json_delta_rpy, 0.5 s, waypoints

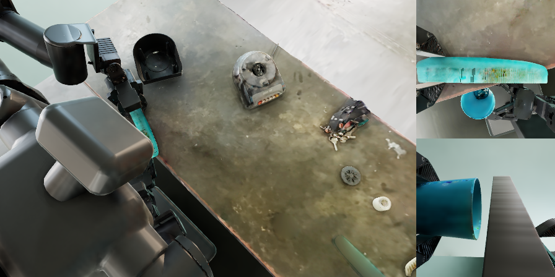R 143 207 -149, 44 90 0, 90 -44 1, 67. L 225 230 18, -4 -11 -99, -96 29 1, 38. Camera 94 -235 845, 26 26 -93, 70 -71 0

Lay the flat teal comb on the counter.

{"right": {"position": {"x": -8.9, "y": -11.4, "z": -0.6}, "rotation": {"roll": 0.1, "pitch": 0.3, "yaw": -0.1}, "grip": 0.25}, "left": {"position": {"x": 9.0, "y": -5.4, "z": 1.4}, "rotation": {"roll": -0.3, "pitch": -0.6, "yaw": 3.6}, "grip": 0.00}}
